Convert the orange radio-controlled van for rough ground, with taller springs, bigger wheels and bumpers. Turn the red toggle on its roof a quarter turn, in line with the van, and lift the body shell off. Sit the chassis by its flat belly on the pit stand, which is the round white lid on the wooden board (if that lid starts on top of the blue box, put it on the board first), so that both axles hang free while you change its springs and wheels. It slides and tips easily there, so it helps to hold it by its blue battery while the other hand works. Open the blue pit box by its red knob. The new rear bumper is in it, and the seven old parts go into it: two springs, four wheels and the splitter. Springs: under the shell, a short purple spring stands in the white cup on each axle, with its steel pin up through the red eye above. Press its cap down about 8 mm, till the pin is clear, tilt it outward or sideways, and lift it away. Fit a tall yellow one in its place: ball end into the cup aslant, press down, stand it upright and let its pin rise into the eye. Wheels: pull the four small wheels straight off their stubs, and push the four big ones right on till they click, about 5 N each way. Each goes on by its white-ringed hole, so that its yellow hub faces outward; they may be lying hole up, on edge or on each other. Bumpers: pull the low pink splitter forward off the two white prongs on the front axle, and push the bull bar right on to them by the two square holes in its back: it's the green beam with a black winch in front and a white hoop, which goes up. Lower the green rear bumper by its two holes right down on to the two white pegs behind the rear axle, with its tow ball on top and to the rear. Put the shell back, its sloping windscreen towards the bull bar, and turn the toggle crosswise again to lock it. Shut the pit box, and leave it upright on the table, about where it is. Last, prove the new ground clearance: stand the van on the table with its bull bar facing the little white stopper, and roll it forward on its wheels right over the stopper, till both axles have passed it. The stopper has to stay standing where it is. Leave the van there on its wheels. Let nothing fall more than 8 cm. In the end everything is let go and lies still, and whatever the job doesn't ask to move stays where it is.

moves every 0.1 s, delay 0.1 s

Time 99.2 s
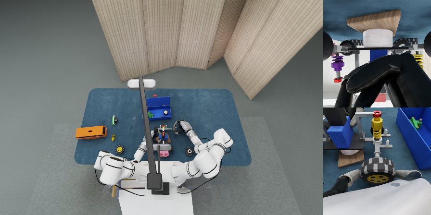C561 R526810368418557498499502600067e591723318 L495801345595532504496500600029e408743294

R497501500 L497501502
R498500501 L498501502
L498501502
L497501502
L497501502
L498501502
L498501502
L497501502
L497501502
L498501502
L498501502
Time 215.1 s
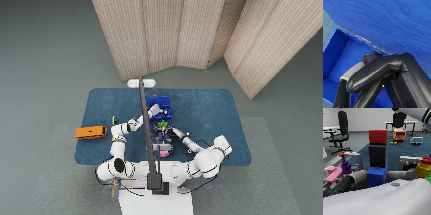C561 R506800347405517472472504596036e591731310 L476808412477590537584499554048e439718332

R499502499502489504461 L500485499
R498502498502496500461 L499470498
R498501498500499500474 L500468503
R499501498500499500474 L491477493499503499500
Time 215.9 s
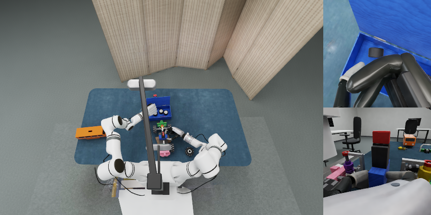C561 R506800347409512461461501592031e586733313 L470795404480591536588500547049e430700336

L496496471498510500500
L491495466498512501500
L494496479499507500500
R499500499500501500490 L496498479499507500480
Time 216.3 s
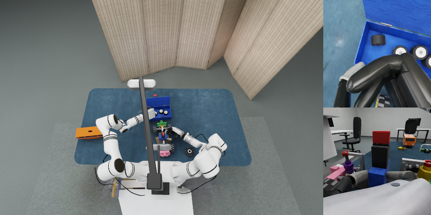C561 R506800347409512461461501592031e586733313 L468793393485592536593501536049e425696335

R499499498500503500490 L499498471498510500480
R500498499499505500490 L498499464497512501493
R502498501499504500490 L498499479499508501500
R503498502500506500490 L499499479499507500500
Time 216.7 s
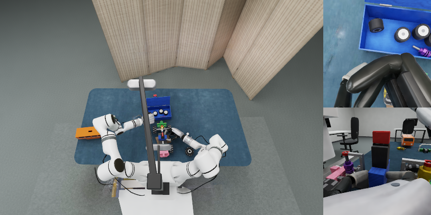C561 R505800346407511464464502593031e587733311 L468793381489593535597502523034e422693335

R502498501501510499490 L500499471498510500500
R502498501500512500490 L499500464497512500500
R503499503500508501490 L498499478498507500500e492497497
R503499503500508501490 L498499478498507500500
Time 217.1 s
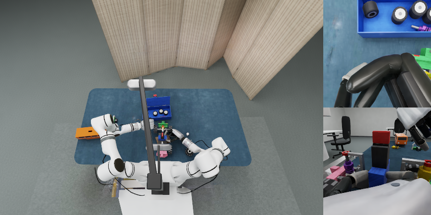C561 R505800345404512474474502597031e590734307 L469793370495594534600502509034e420692334

R502499502501511500490 L500499471498510500500
R502499502500513500490 L500500464498512501500
R503498503500508500490 L499500478499508501500
R503499503500508500490 L499499478498508500500
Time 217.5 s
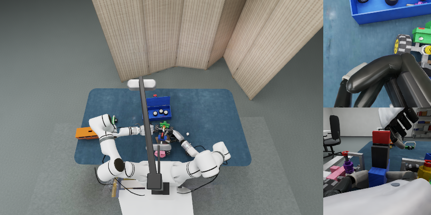C561 R505800344402513486486501599031e591738301 L469793358499595531600503496034e418691333

R503499502501511500490 L500499471498510500500
R503499501500513501490 L500500464498512500500
R502499502500508500490 L500499478499508500500
R502499502500508500490 L500500478498508500500
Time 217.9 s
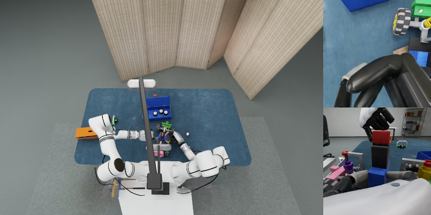C561 R505800344401513498498501600031e590741294 L470793347503596529598502482034e418691333

R502499501500511500490 L501500471498510501500
R502499500500512500490 L502501463497512501500
R502499501500508500490 L501501477498508500500
R503501502500506500490 L504503478498508500500
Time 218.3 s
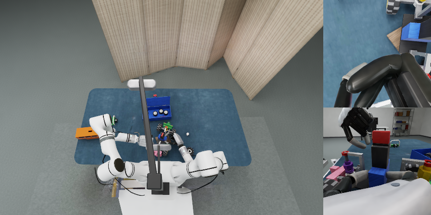C561 R504800343401513510510501600031e587744288 L471793335506597525595502470034e419691334

R503502502501506500490 L508506472498510500500
R504502502501506500490 L510507467498511500500
R504503502500504499490 L505505478499508501500
R504503502 L507506485499506501500
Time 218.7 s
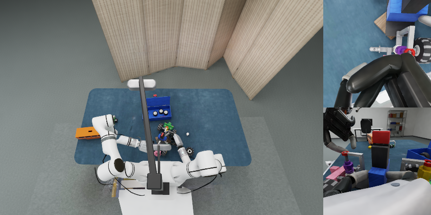C561 R504800343402512516516501599031e585746285 L474795325510597522591500458034e422694334

R504502502 L509509488499505501500
R504502502 L510509489499504500500e503508501
R504502502 L508506493500503500500e501506500
R504502502 L506505494
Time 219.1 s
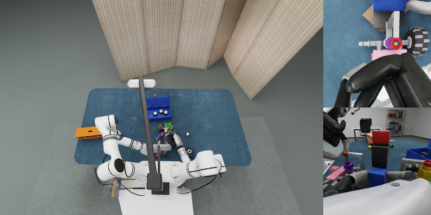C561 R504800343402513517517501599031e585747285 L478798320511597520588500453034e424696335

R504502502 L505505494500502500500
R504502502 L505504495499502500500
R503502501 L504504496500502501500
R503502501 L504504496500503501500
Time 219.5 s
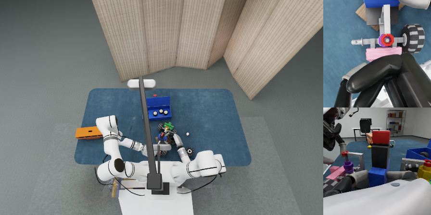C561 R504800343402513517517501599031e585747285 L480800318511598519587499451034e425698335

R503502502 L505504495
R503502502 L503502498
R503502501
R503502501
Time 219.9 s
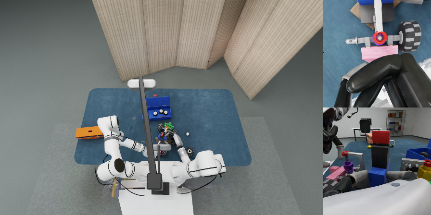C561 R504800343402513517517501599031e585747285 L481801316511598518586499449034e426699335

R503502501
R503502501
R503502501
R503502501
R503502501
R503502501
R503502501
R503502501
R503502501
R503502501
R503502501
R503502501 L502499497500496500500
R503502501 L505497493499491500500
R503502501 L504504493498493500500
R503502501 L502510498
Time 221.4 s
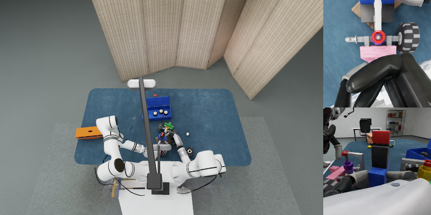C561 R504800343402513517517501599031e585747285 L482800315510598519589500454034e425699335

R503502501 L501512501
R503502501 L502509500
R503502501 L502507500
R503502501 L502507500
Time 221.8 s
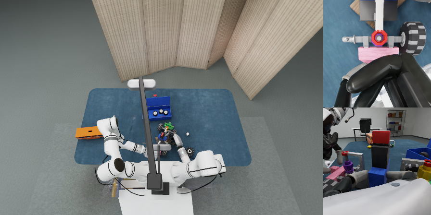C561 R504800343402513517517501599031e585747285 L482804316509598519589500455034e425703334

R503502501 L502507500
R503502501 L502506499
R503502501 L502503498
R503502501 L501501498500500499468
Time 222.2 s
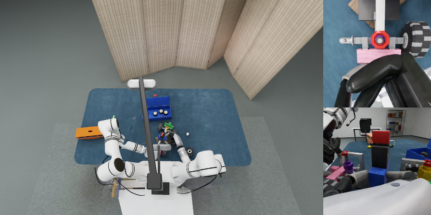C561 R504800343402513517517501599031e585747285 L483807316509598519590500455034e425705334

R503502501 L501500498500500500468
R503502501 L500500499500500500492
R503502501 L500500499500500500492
R503502501 L500500499500500500492
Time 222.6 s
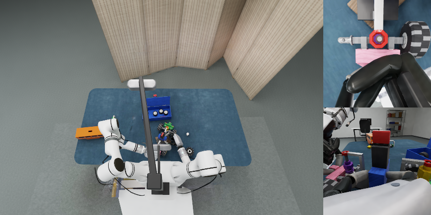C561 R504800343402513517517501599031e585747285 L483807316509598519590500456013e425706334

R503502501
R503502501
R503502501
R503502501
R503502501
R503502501
R503502501
R502502501
R503502501
R503502501
R503502501
R502502501
R502502501
R503502501 L498500496
R503502501 L497500493
R503502501 L495500491
R502502501 L495500490
R502502501 L496500492
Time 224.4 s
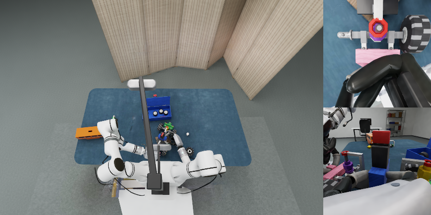C561 R504800343402513517517501599031e585747285 L482807313509598519590500456013e423706333

R503502501 L496500494
R502502501 L496500495
R502502501 L496500494
R502502501 L498500496
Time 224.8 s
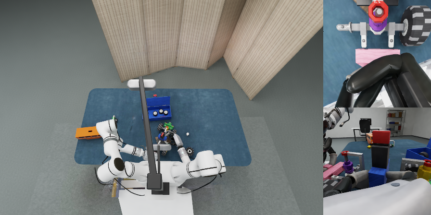C561 R504800343402513517517501599031e585747285 L480807311509598519590500456013e422707333

R502502501
R502502501
R502502501
R502502501
R502502501
R502502501
R502502501
R502502501
R502502501
R502502501
R502502501
R502502501
R502502501
R502502501 L482486504502494495492
R502502501 L464473507504488490492
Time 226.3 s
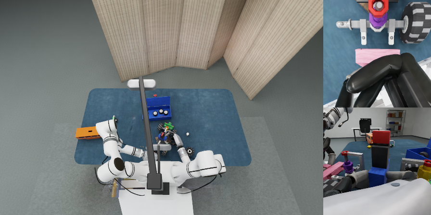C561 R504800343402513517517501599031e585747285 L479806310510597520590499457013e419707331

R502502501 L456471511503484490492
R502502501 L461471516502483490492
R502502501 L472478524501485492492
R502502501 L482486528499488495492
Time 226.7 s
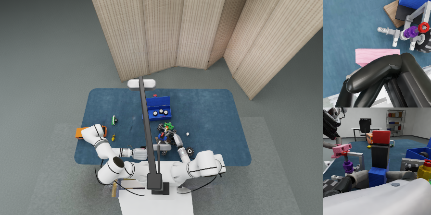C561 R504800343402513517517501599031e585747285 L464795316519594527596488477013e404704324

R502502501 L487488532499489496492
R502502501 L493493521500493498492
R502502501 L498497522499494500492
R502502501 L502499529496493500492
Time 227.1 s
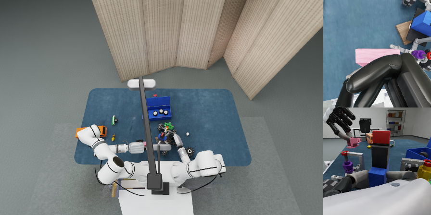C561 R504800343402513517517501599031e585747285 L458791326519594528598484490013e401702322

R502502501 L502499538497492500492
R502502501 L502500525499496500492
R502502501 L502500524498496501492
R502502501 L503501530496494501492
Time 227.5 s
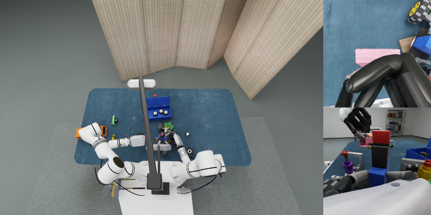C561 R504800343402513517517501599031e585747285 L459791338516595525599483500013e403700324

R502502501 L504499539497492501492
R502502501 L503500525499495501492
R502502501 L503500525499496500492e503496502
R502502501 L503502530496494500492
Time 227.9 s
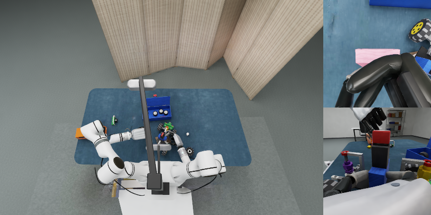C561 R504800343402513517517501599031e585747285 L459791350513597522598484510013e406698327

R502502501 L504500538497493501492
R502502501 L504500525498495501492
R502502501 L505500524498496501492
R502502501 L506502529495495501492
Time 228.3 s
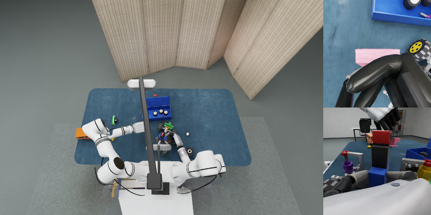C561 R504800343402513517517501599031e585747285 L460791362510598519597486519013e409696329

R502502501 L507501537496494502492
R502502501 L506501524498496501492
R502502501 L507501523497497502492
R502502501 L509503528495496503492
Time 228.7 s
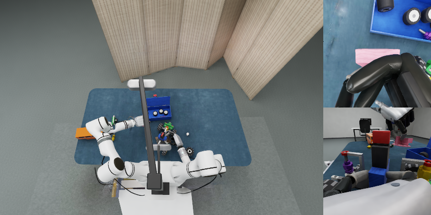C561 R504800343402513517517501599031e585747285 L461792374508599514596489527013e414695331

R502502501 L511501537497496503492
R502502501 L508502523498498502492
R502502501 L509504523497498502492
R502502501 L511507528494497503492
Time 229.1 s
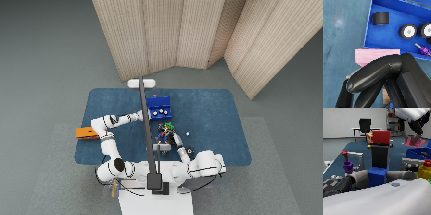C561 R504800343402513517517501599031e585747285 L464792385504600509594493533013e420695334

R502502501 L512506532496498504492
R502502501 L508505521498500504492
R502502501 L504512509
R502502501 L502518502
